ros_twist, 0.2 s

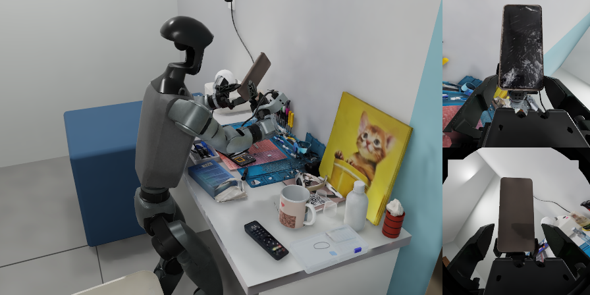R 320 143 236, 11 87 48, 62 31 -72, 82. L 285 168 222, 73 -55 41, -63 -31 71, 76. Camera -248 -1051 739, 30 82 -49, 94 -35 0

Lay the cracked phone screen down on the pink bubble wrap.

right_twist: {linear: {x: -0.023, y: 0.036, z: 0.010}, angular: {x: 0.01, y: 0.02, z: 0.00}}
right_gripper: {position: 0.082}
left_twist: {linear: {x: 0.000, y: 0.000, z: 0.000}, angular: {x: 0.00, y: 0.00, z: 0.00}}
left_gripper: {position: 0.053}
